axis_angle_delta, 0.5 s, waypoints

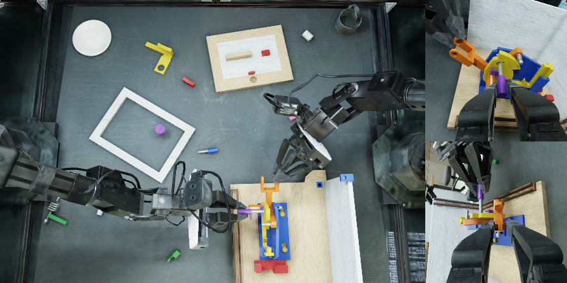R -40 -129 121, -63 66 -42, 57 3 -82, 13. L -114 -56 110, -5 -96 -29, -96 -3 29, 10. Camera -122 3 857, 20 0 -98, 1 -100 0

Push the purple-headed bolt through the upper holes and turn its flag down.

right position: 0.1 0.0 0.0; rotation: 0.08 0.02 -1.00 0.1; gripper: 0.7
left position: 0.0 -1.8 1.1; rotation: -0.99 -0.15 0.01 1.5; gripper: 0.4
